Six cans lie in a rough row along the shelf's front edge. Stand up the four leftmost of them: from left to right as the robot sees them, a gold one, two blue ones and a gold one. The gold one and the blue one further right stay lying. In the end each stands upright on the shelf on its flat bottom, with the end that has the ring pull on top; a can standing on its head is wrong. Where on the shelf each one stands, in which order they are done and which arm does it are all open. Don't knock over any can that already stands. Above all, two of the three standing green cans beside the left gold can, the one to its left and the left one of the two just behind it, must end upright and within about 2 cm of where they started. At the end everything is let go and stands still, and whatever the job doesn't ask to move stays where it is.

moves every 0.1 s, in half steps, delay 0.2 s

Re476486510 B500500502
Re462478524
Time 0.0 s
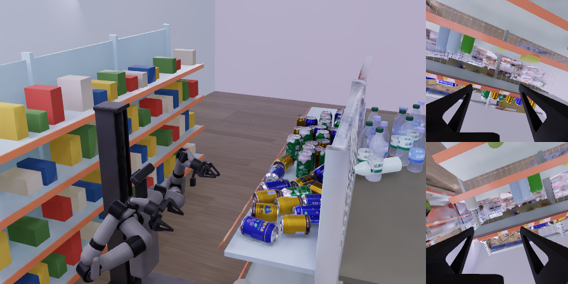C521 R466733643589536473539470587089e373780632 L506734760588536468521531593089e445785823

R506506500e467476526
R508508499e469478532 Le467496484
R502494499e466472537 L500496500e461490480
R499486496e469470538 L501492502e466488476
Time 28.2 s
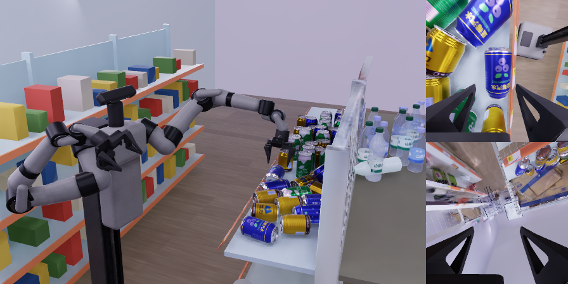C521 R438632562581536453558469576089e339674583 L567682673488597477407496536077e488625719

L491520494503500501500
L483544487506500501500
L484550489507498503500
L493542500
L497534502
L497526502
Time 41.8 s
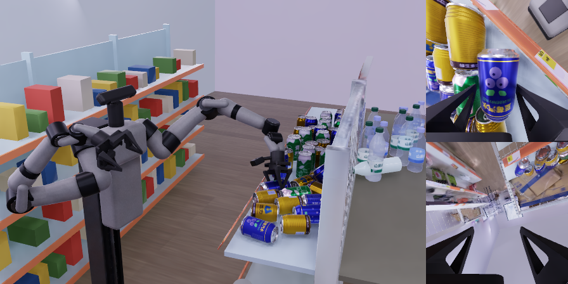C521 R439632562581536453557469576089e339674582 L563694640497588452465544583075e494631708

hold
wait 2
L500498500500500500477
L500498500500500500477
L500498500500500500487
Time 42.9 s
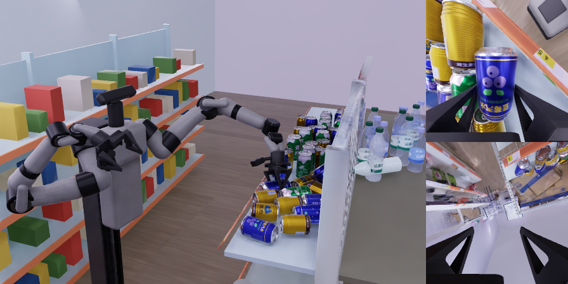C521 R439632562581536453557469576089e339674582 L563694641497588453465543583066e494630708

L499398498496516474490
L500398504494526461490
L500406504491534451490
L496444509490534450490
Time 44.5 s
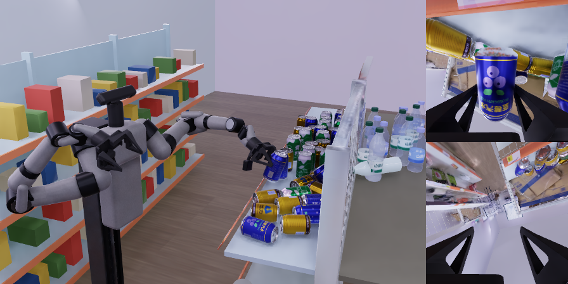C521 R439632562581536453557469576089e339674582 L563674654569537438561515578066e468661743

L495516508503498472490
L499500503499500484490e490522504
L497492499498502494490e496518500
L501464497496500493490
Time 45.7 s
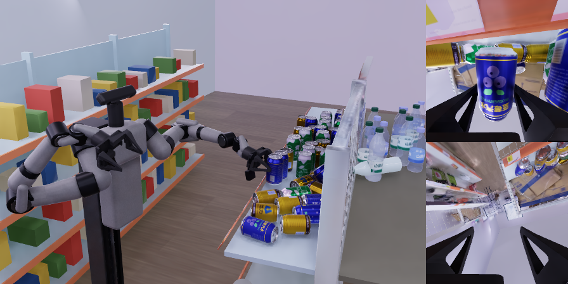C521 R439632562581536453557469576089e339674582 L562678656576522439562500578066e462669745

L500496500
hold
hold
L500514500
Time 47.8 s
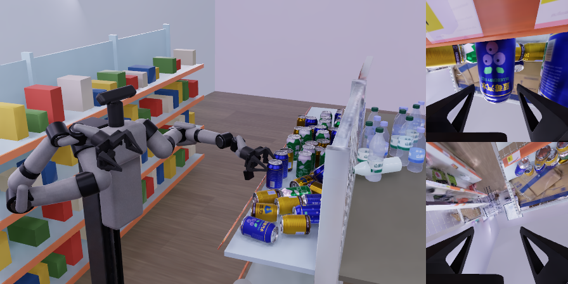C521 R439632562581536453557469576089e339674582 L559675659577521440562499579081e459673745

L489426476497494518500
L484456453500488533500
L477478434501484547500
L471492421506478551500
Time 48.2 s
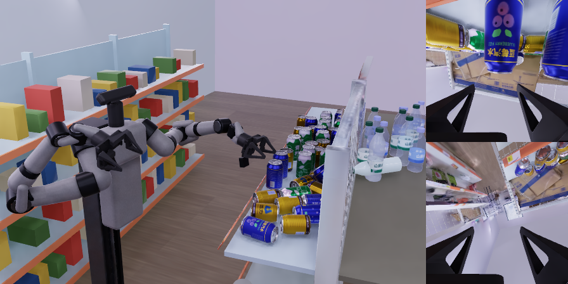C521 R439632562581536453557469576089e339674582 L557664657577529442558508581081e462671744

L472492423511472547500
L473486420512466542500
L472490418515464538500
L469512420518460536500
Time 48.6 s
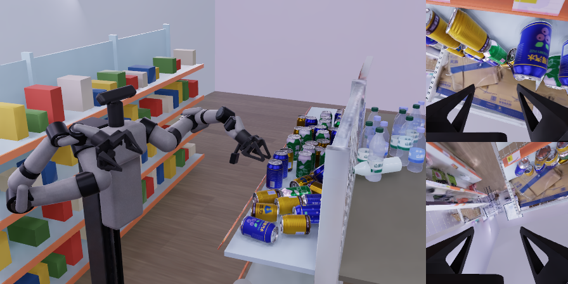C521 R439632562581536453557469576089e339674582 L551664640569561460531525591081e476647736

L471532424519456533500e535340379
L476558432518452532500e532396364
L474588436517452534500
L477588460515464528500
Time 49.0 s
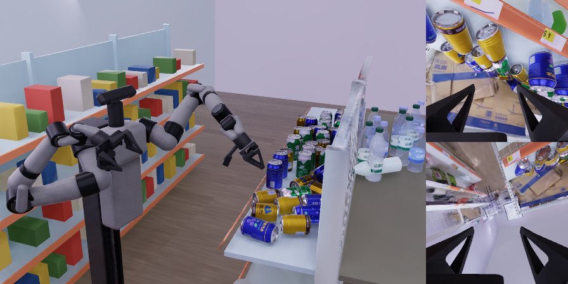C521 R439632562581536453557469576089e339674582 L545666623560578483496524597081e484618718

L481556467511478517500
L491526486505488508500
L500504496
hold
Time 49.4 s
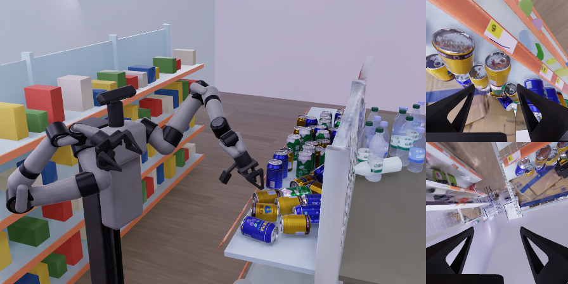C521 R439632562581536453558469576089e339674583 L542679617550586499476515596081e488613701

hold
hold
hold
hold
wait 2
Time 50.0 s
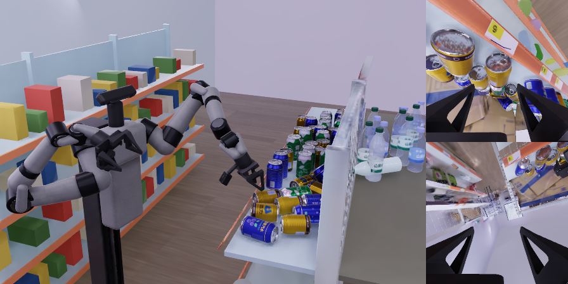C521 R439632562581536453558469576089e339674583 L542680617550587500475514596081e489613699

hold
L512526504501500502500
L527556509502500503500
L530564507
L525554503
L517534496
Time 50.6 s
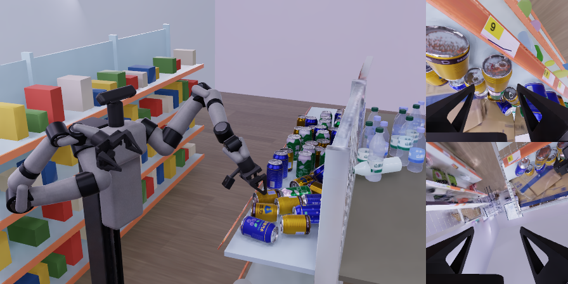C521 R439632562581536453558469576089e339674583 L546688619548588503472512595081e490616698

L517524496e511526498
L512518497e510524501
L506520498
L506508501
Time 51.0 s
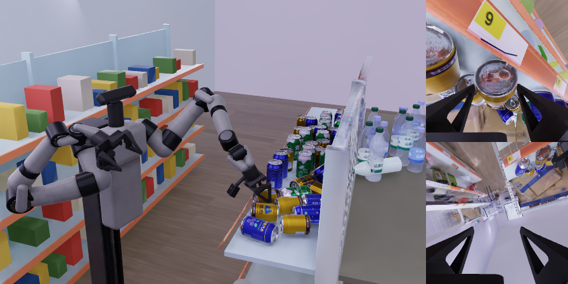C521 R439632562581536453558469576089e339674583 L549694618548588501474513596081e492620697

L504498500
hold
hold
L502498499502502499471
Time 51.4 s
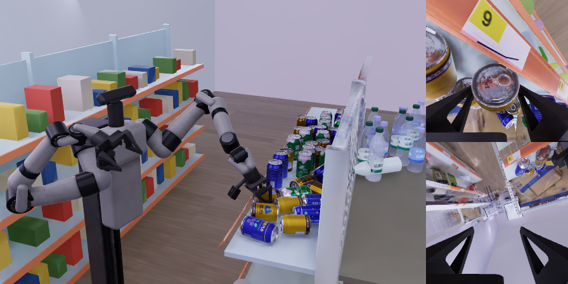C521 R439632562581536453558469576089e339674583 L550695618548588502473513595081e493621697

L502498499502502499471
L502498499502502499484
L500498500500502500488
L500498500500500500488
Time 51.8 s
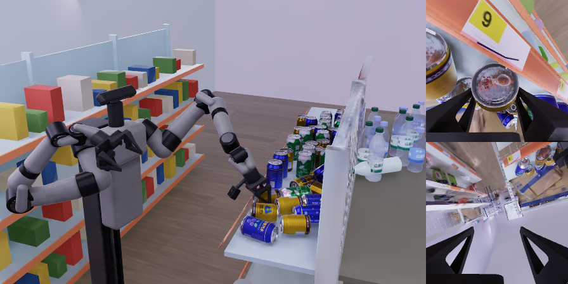C521 R439632562581536453558469576089e339674583 L550695618548588502474512596065e493621697

L500500500500500500487
L488480500
L478462500
L482430497492496510490
L484408494482494521490
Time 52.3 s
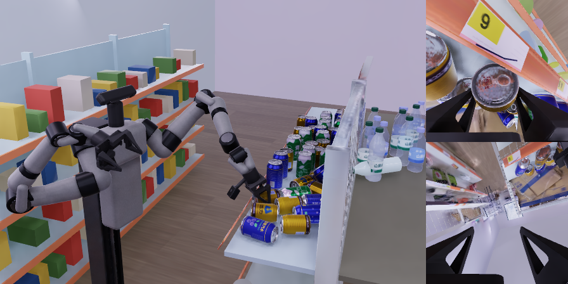C521 R439632562581536453558469576089e339674583 L549693618548587502474512596065e492620698

L497408492469488529490
L506412494459480533490
L501446494456478535490
L497476492457478537490
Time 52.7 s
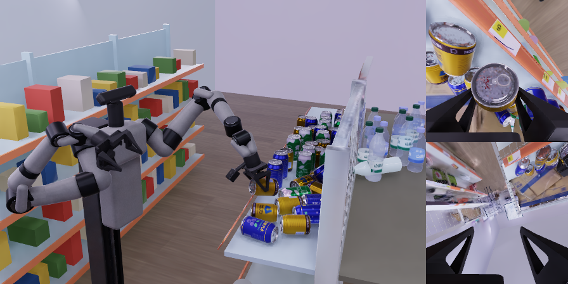C521 R439632562581536453558469576089e339674583 L546679617530595489463522590065e491621704

L497494492456476535490
L499494491457474532490
L501486490454470529490
L506478491453466527490
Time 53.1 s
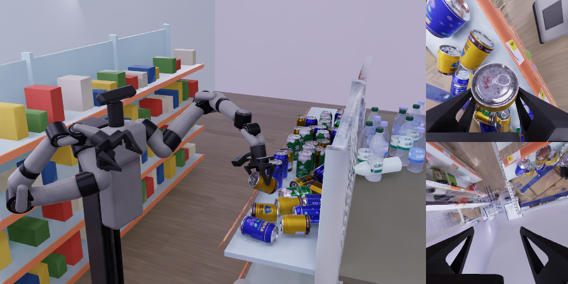C521 R439632562581536453558469576089e339674583 L544678616508593465442533575065e491627710

L503482493456464528490
L501488494459462529490
L500488493461462527490
L498488494462462526490e489510528
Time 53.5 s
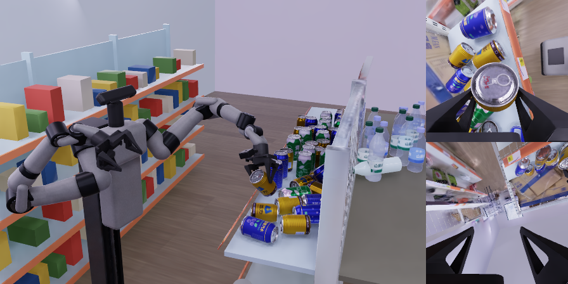C521 R439632562581536453558469576089e339674583 L545676614502580440419537546065e490635717

L501488494464458525490e488502526
L501480494465456523490
L503474493466456521490
L502484496468456525490
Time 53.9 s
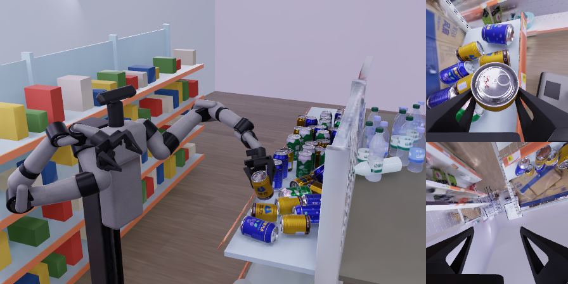C521 R439632562581536453558469576089e339674583 L545678614507565425405528515065e489638721

L499496498474456526490e494500513
L499498498474456526490e495490510
L500506496480468517490
L503512493485480507490
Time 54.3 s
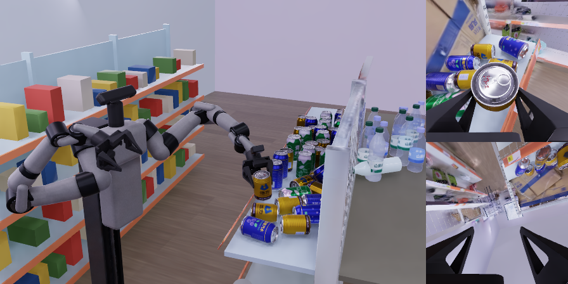C521 R439632562581536453558469576089e339674583 L545680613524552418403506475065e487642724

L501530497493490504490
L496536498e504488495
L495516496e504480495
L500482493
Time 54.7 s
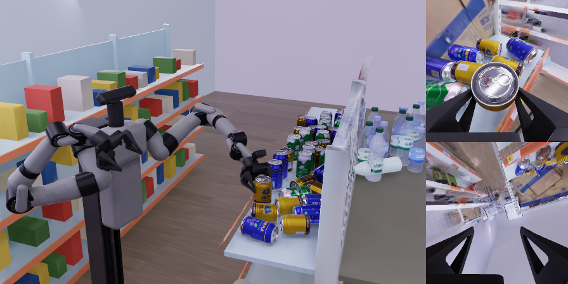C521 R439632562581536453558469576089e339674583 L546687614530549418406499466065e487643725

L501468490496500493490
L501478494
L501482494
L498482494
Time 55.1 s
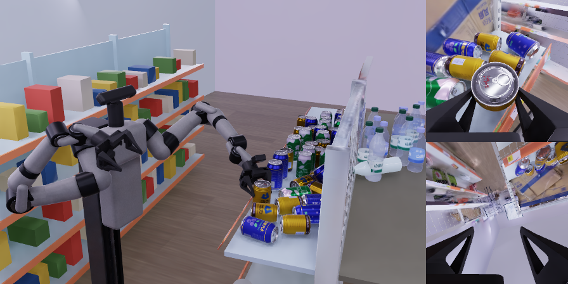C521 R439632562581536453558469576089e339674583 L546687613530549418406500465065e488641724

L500486496
L501490497
L502492499
L502494499
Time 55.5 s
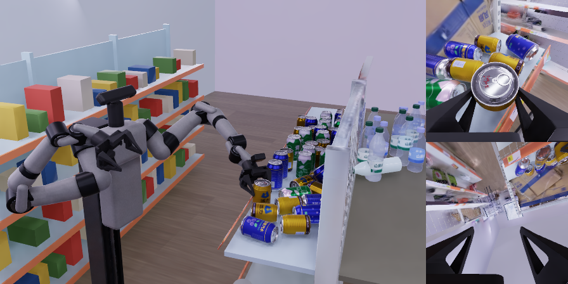C521 R439632562581536453558469576089e339674583 L545685613530548418406501466065e488641724

L499496498
hold
hold
hold
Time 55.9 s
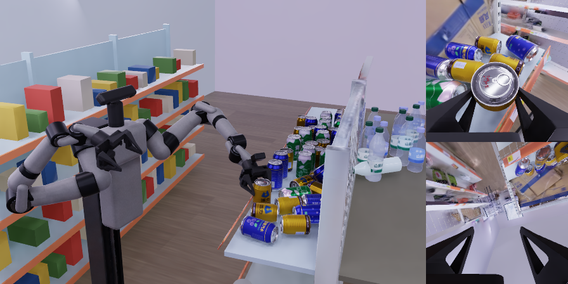C521 R439632562581536453558469576089e339674583 L546685613531547417406501465065e488641724

L500504500
L500512500
L500516500
L499520503e504482495
L500516504e504476495
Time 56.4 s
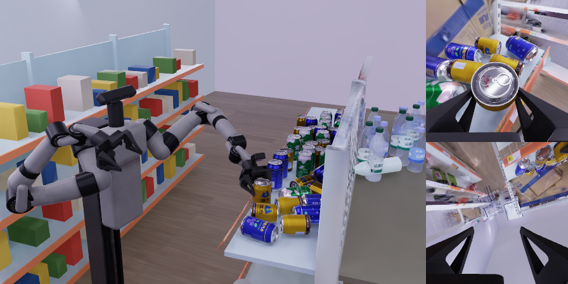C521 R439632562581536453558469576089e339674583 L545686612530547417406500466065e488641724

L501506502
L500492496499502498517
L500498500500502500517
L501502502501500502514
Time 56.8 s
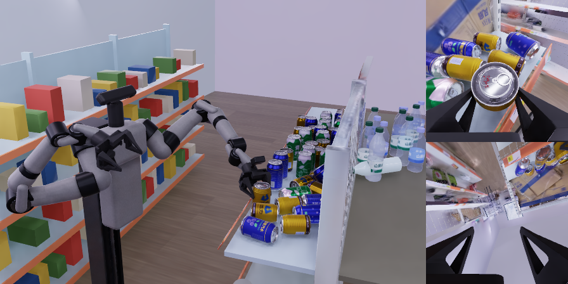C521 R439632562581536453558469576089e339674583 L545688612531547417406500466068e488639723

L500508504
L500510504
L500510504
L499506503
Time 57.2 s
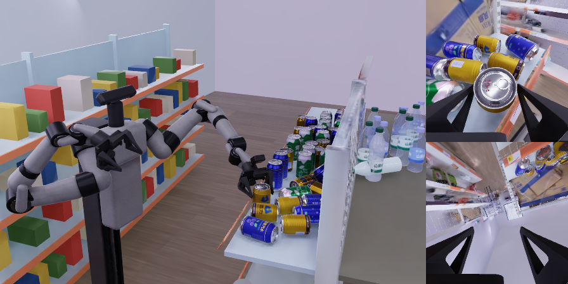C521 R439632562581536453558469576089e339674583 L545687612531546417406501466081e488639724

L495488518
L488472534
L484440538
L485418536
L486398530
L487388527
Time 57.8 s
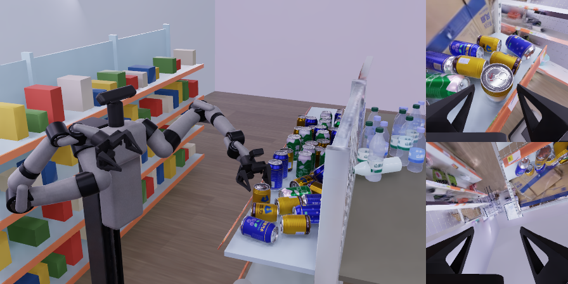C521 R439632562581536453558469576089e339674583 L543679620531548418406500465081e484641730

L486400526
L485412524
L488442519
L491462513
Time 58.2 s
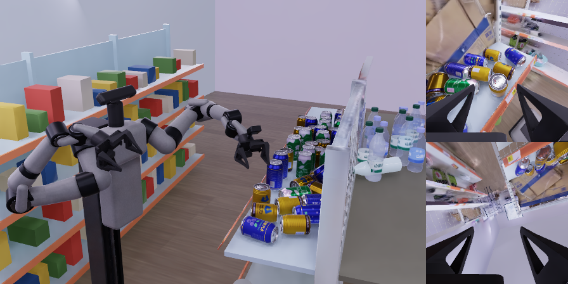C521 R439632562581536453558469576089e339674583 L541660625531548418406501465081e480642735

L495484508
L497494502
hold
hold
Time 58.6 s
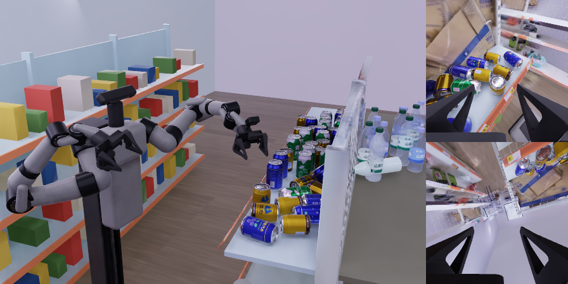C521 R439632562581536453558469576089e339674583 L541655627531547417406501465081e479642736

hold
hold
hold
hold
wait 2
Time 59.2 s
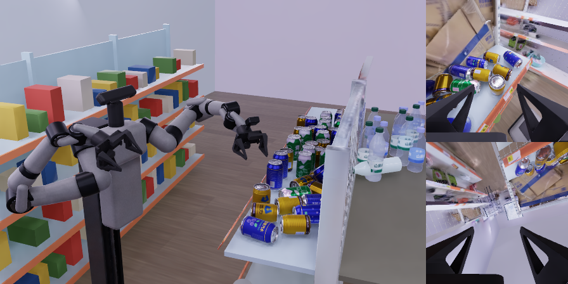C521 R439632562581536453558469576089e339674583 L540655627531547417406501465081e479642736

hold
hold
hold
hold
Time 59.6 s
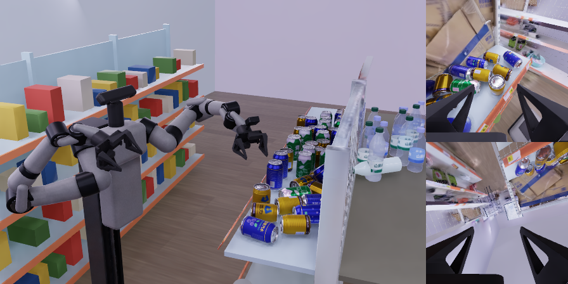C521 R439632562581536453558469576089e339674583 L540655627531547417406501465081e479642736

hold
hold
hold
hold
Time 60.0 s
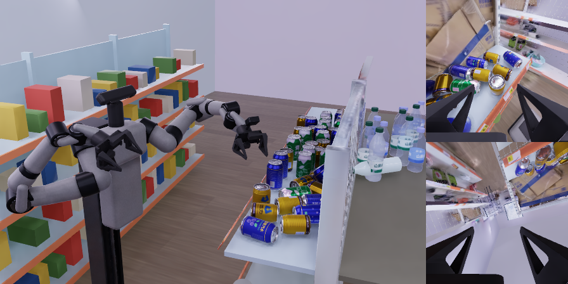C521 R439632562581536453558469576089e339674583 L540655627531547417406501465081e479642736

hold
hold
hold
hold
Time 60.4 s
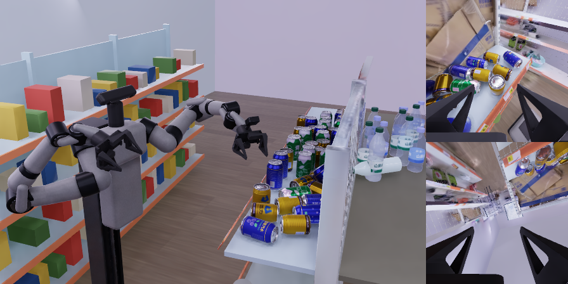C521 R439632562581536453558469576089e339674583 L540655627531547417406501465081e479642736

done
